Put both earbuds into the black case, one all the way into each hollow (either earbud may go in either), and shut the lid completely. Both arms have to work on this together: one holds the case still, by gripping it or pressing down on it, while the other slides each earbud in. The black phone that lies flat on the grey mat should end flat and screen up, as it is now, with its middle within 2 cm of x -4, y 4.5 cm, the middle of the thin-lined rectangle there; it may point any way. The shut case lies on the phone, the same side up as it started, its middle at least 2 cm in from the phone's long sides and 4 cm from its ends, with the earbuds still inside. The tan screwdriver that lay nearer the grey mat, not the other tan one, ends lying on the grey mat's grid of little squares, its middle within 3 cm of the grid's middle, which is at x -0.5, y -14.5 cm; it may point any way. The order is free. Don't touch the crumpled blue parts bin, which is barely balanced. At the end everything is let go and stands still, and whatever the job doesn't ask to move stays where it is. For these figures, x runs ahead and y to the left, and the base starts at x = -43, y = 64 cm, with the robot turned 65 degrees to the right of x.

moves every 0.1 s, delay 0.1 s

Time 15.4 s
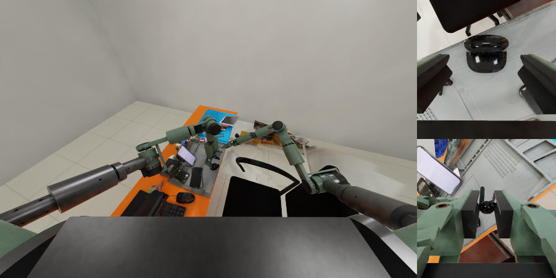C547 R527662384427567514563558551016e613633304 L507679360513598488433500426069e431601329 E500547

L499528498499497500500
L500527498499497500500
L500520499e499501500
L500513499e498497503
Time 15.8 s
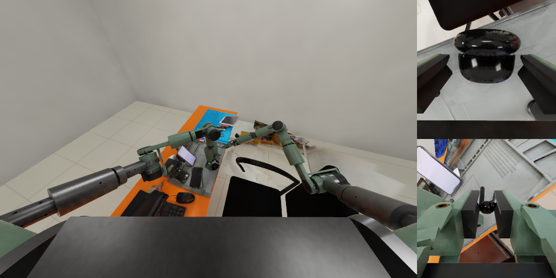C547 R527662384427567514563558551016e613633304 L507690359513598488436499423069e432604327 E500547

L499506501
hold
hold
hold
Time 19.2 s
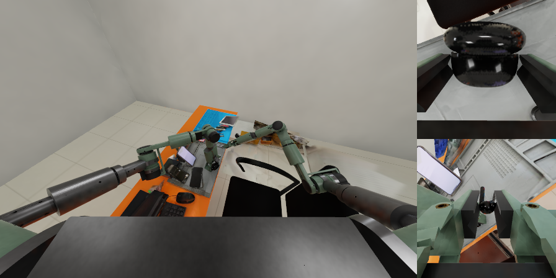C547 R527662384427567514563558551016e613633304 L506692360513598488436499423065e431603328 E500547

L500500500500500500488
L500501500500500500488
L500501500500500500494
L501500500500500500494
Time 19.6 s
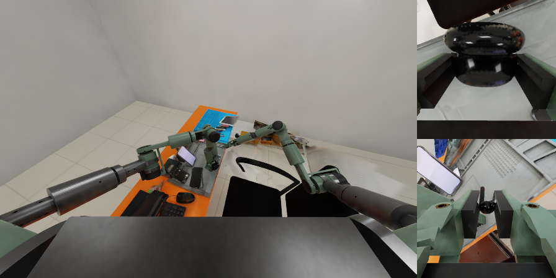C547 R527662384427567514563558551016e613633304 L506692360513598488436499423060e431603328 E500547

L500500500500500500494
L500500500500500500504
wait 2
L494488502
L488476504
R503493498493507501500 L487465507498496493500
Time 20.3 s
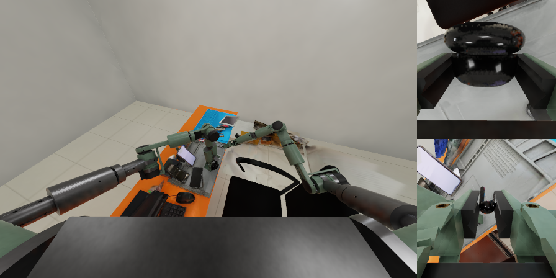C547 R527662384427567514563558551016e613633304 L505689360513598487436499423060e428603329 E500547

R506484496485514502500 L489459509496492486500
R508473494475523503500 L493464509494488478500
R508466491468530503500 L499470506492484472500
R496464487465534504500 L500473505490483471500
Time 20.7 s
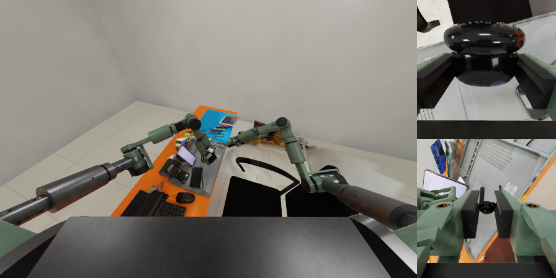C547 R530654382429569514570570511016e610633305 L503673363539591485448508415060e408608331 E500547

R485465483464537504500 L501474506490483471500e453535472
R475468480464537504500 L502473506490483471500
R469469479465537505500 L502473505490483471500
R469472480469534505500 L502474504490484471500
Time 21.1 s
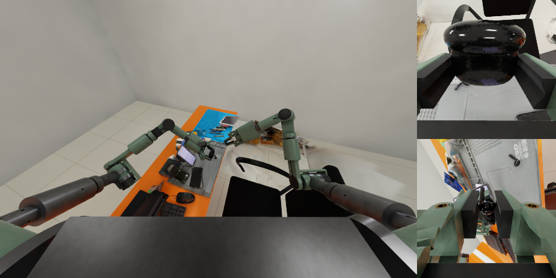C547 R523640374432572515548559436016e596632307 L504660366577562488476511404060e389623319 E500547

R472475482472530504500 L502476504491484472500
R476478484475526503500 L501480504492486477500
R479481486478523503500 L501483502493489481500
R482494490484517502500 L501487502495492486500e510517471
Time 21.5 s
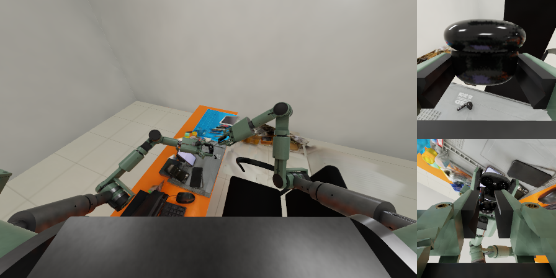C547 R512631367434574515507526404016e578629307 L505650368596529501501503400060e384636302 E500547

R483506492490511502500e493503493 L502490501496494489500e510512478
R489512495495506501500e507507494 L502495500498497494500
R495514499
R498508500
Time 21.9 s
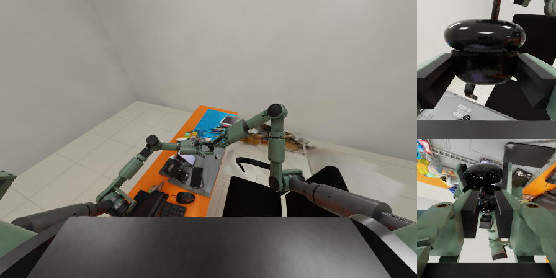C547 R507632364434574515493513401016e573629305 L505647368598517507508498400060e387640294 E500547

R499502500
hold
hold
R500506500
R499511500
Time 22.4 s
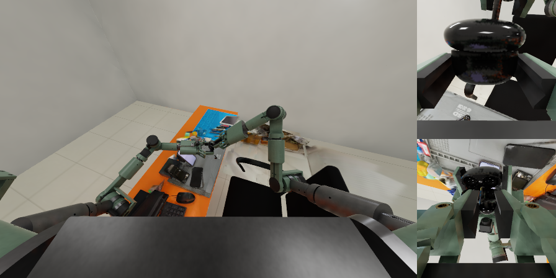C547 R506634365434574515492513401016e574630304 L505647368598517507508498400060e387640294 E500547

R498512500
R497511500e513505499
R496510500e515505500
R498510500
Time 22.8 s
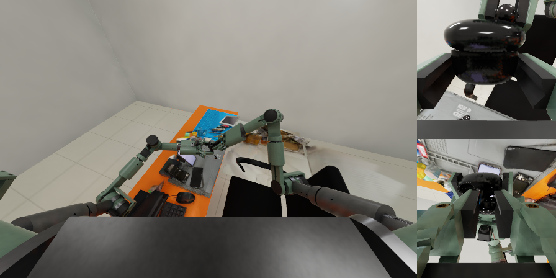C547 R505638365435574515493513401016e576632302 L505647368598517507508498400060e387640294 E500547

R499506499
hold
hold
hold
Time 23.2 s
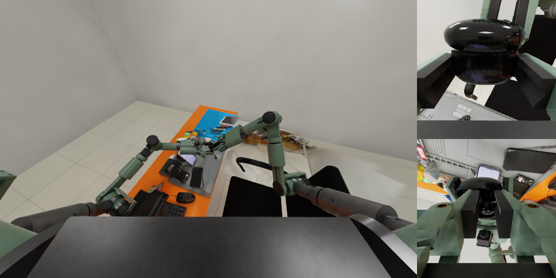C547 R505640365435574515492513401016e578633302 L505647368598517507508498400060e387640294 E500547

R500500500500500500518
R500500500500499500518
R500500500500499500514
hold
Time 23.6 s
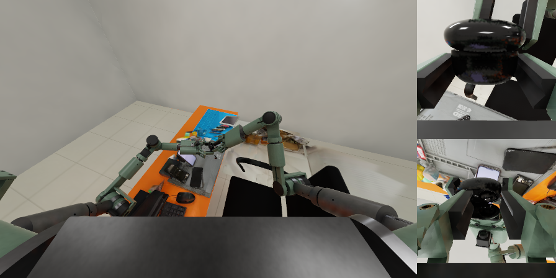C547 R505641365435574514493513401031e578633302 L505647368598517507508498400060e387640294 E500547

hold
hold
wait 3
R506488501501500500500
R512476502502499499500
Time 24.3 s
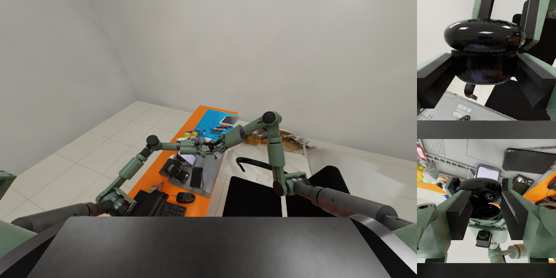C547 R505640364435574514493513401032e580633302 L505647368598517507508498400060e387640294 E500547

R532491507515491494500
R549510511528484489500
R557523511532483486500
R556526511533482486500
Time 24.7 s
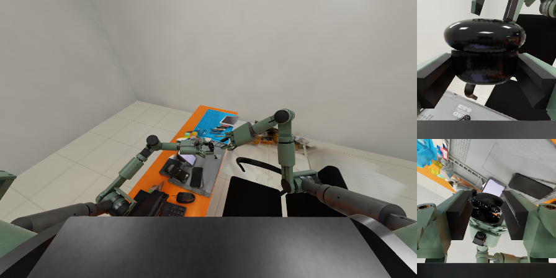C547 R520638368440576526513541410032e592634303 L505647368598517507508498400060e387640294 E500547

R542531511534477482500
R527533511536473477500
R499533510534471474500
R478534509531470472500
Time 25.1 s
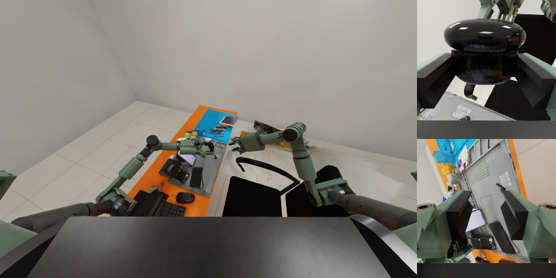C547 R534650373449574544558567454032e616638294 L506647368598517507508498400060e387640294 E500547

R468530510530470471500
R467529509529471472500
R469526509527474475500
R472524508524476477500
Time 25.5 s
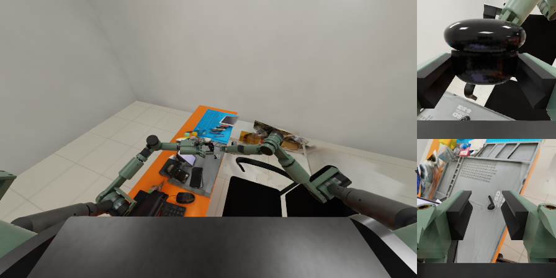C547 R521663376458571556590542514032e619637298 L505647368598517507508498400060e387640294 E500547

R475520506521479480500
R478518506518482483500e492498507
R485522504513488488500
R490525502508493492500
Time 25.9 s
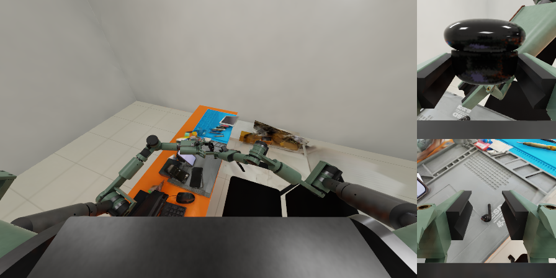C547 R512672379460565565588506547032e617635302 L505647368598517507508498400060e387640294 E500547

R495521501504496496500
R499515500
R500508500
R500502500
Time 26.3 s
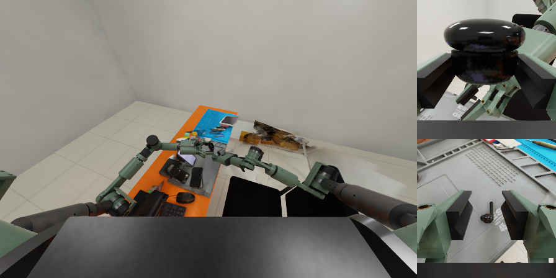C547 R510679380460564566585499552032e616636300 L505647368598517507508498400060e387640294 E500547

hold
hold
R500509500
R500516499500501500500
R500517499
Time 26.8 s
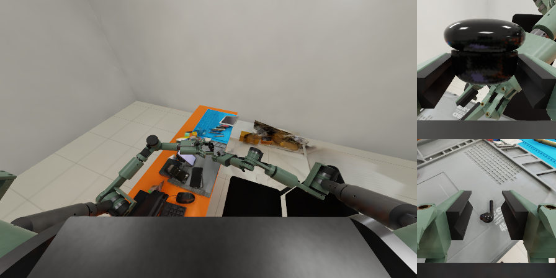C547 R510682380461563567585499552032e616637300 L505647368598517507508498400060e387640294 E500547

R499514499
R500511499
R500509499
R500505500
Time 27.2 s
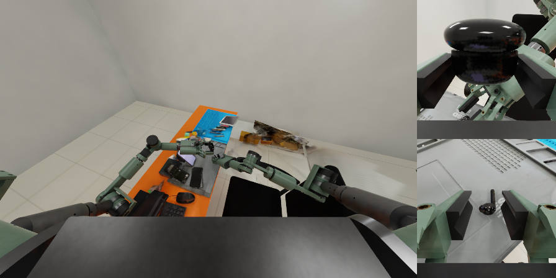C547 R510687380461564567586499551032e616638298 L505647368598517507508498400060e387640294 E500547

hold
hold
hold
R500500500499500500494
R500500500499500500494
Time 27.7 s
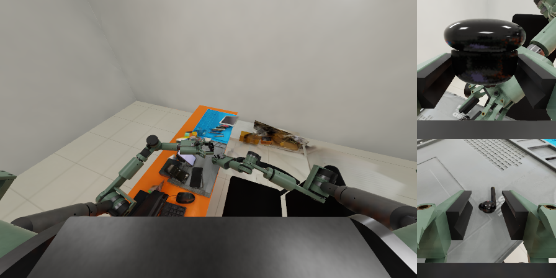C547 R510688380461564567586499551031e616638297 L505647368598517507508498400060e387640294 E500547

R500500500500500500488
R500500500500500500488
R500500500500500500488
R500500500500500500490
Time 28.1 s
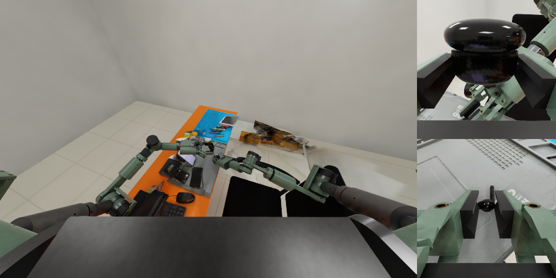C547 R509688380461564566586499551016e616638297 L505647368598517507508498400060e387640294 E500547

R500500500500500500491
R500500500500500500494
R500500500500500500495
R500500500500500500504
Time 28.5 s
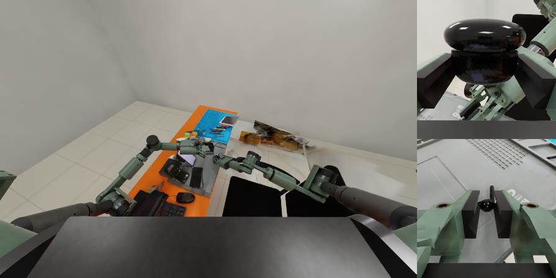C547 R509688380461564566586499551015e616638297 L505647368598517507508498400060e387640294 E500547

hold
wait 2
R501485500499502501500
R502470500497503502500
R509463501484514512500
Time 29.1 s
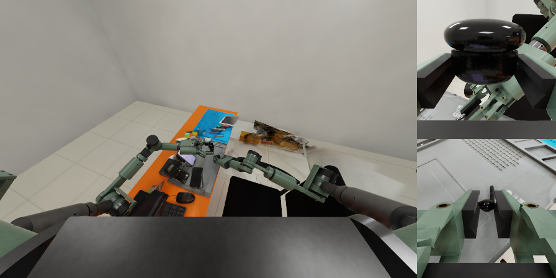C547 R510685379462565566587500550015e615638298 L505647368598517507508498400060e387640294 E500547

R516462502471526521500
R519461502465531525500
R518459500463532527500
R519459501463533528500
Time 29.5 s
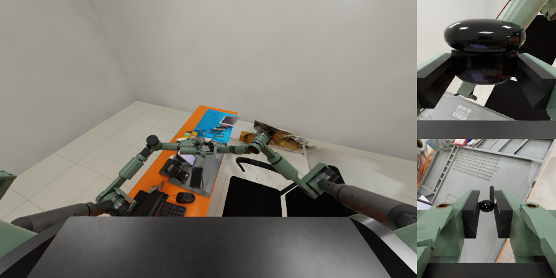C547 R517668380462577550591542505015e610636302 L505647368598517507508498400060e387640294 E500547

R519459501463533527500
R512457498461531524500
R504454497459530522500
R488453492459524514500e454468538
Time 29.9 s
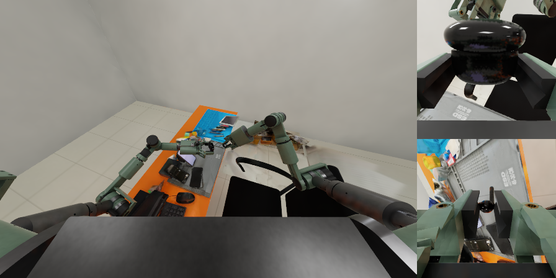C547 R524651380449582525554554435015e600630310 L505647368598517507508498400060e387640294 E500547

R475453488459517508500e449457543
R469455487463511506500
R471460488467509504500
R475478491475506502500
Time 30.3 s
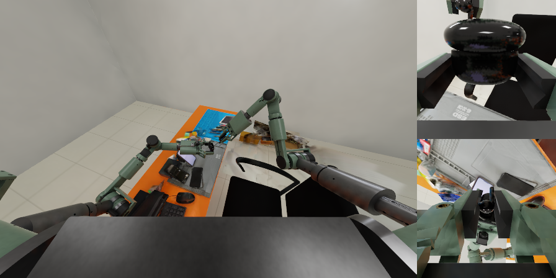C547 R515633375440580491527510404015e583616325 L505647368598517507508498400060e387640294 E500547

R478493494483504502500
R486505496491503501500
R493512498
R497509500
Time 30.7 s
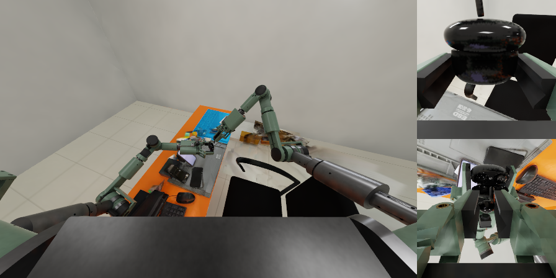C547 R507631372437575478522490403015e577609329 L505647368598517507508498400060e387640294 E500547

R499503500
hold
hold
R498506500
R496513500
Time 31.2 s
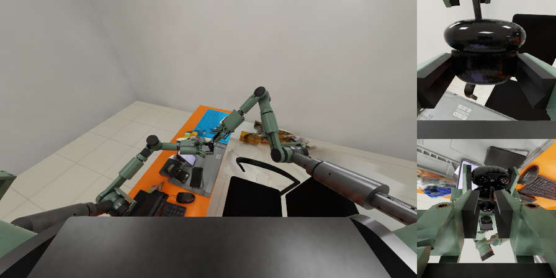C547 R506633372437575478522490403015e577609328 L505647368598517507508498400060e387640294 E500547

R495514499
R496513499
R496512499
R496511499
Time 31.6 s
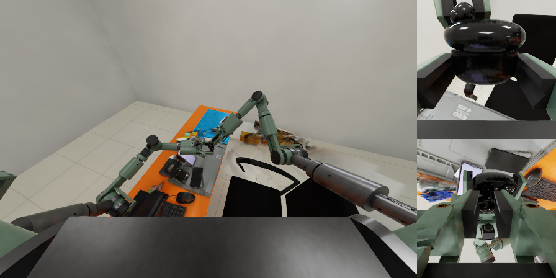C547 R505638372437575478522490403015e576611326 L505647368598517507508498400060e387640294 E500547

R498506499
R499502500
hold
hold
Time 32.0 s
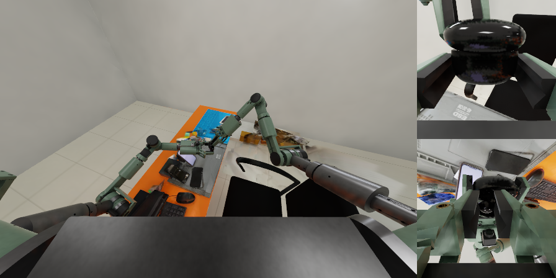C547 R504640372437575478522489403015e576612326 L505647368598517507508498400060e387640294 E500547

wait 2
R500501500500499500514
R500500500500499500510
R500500500500500500508
hold
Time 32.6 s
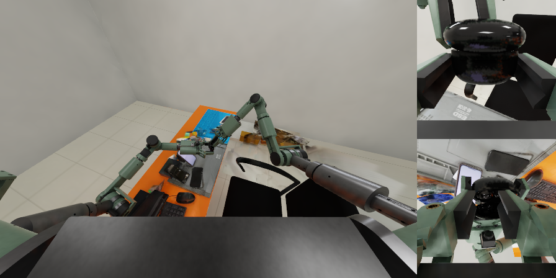C547 R504641372437575477523489403024e576612326 L505647368598517507508498400060e387640294 E500547

hold
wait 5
R504489500
R508478500
R496478497504503494500
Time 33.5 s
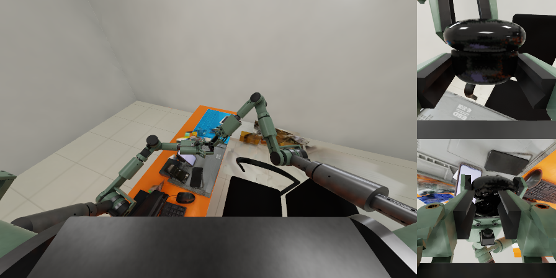C547 R505638372438575477522489403024e575611326 L505647368598517507508498400060e387640294 E500547

R485481493508507489500
R476488488510507486500
R473494487511508484500
R483506492507505490500
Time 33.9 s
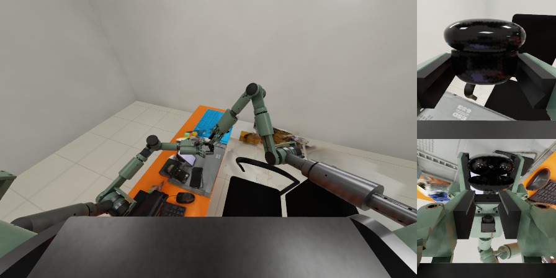C547 R499631369450586492510497401024e569610325 L505647368598517507508498400060e387640294 E500547

R495516497503501497500
R508516500e514511498
R514511501e518509501
R516510502
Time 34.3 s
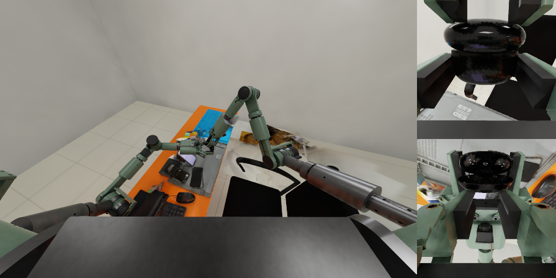C547 R497635367455589497508501400024e567612323 L505647368598517507508498400060e387640294 E500547

R513510501
R511509501
R509509501
R508508501
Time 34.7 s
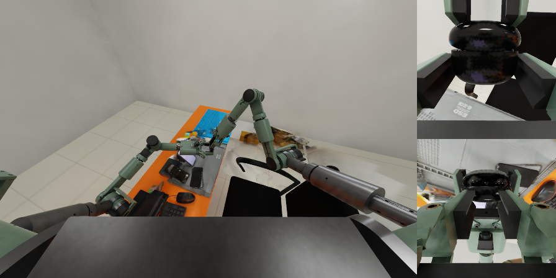C547 R502638368454589497508501400024e571614322 L505648368598517507508499400060e387640294 E500547

R508507501
R505504500
R502502500
hold
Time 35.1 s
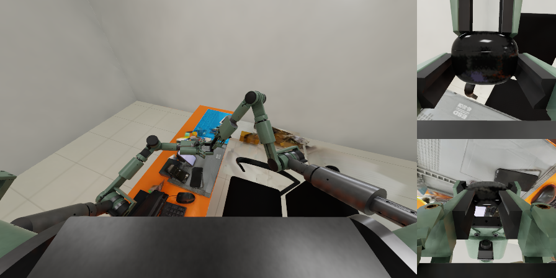C547 R504640368454589497508501400025e573616322 L505648368598517507508499400060e386640294 E500547

hold
R508491499501499499540 L493502500499500510500
R515480498501497499540 L487503499498500519500
R527497484506485494540 L483503500500500525500
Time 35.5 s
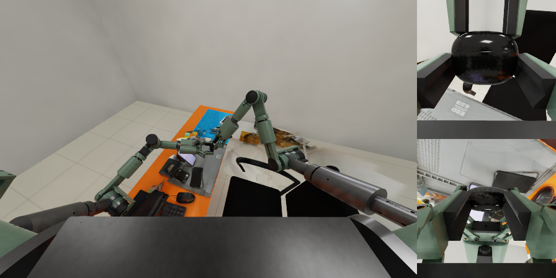C547 R507639368456590497509501400045e575616322 L504646368597525507508497400060e384638297 E500547

R537518471511474489520 L481504500499500527500
R540530464512471487508 L476502503500501528500
R539532464513469486500 L471501504500501529500
R517537467514467485500 L458496510500502531500e507460549
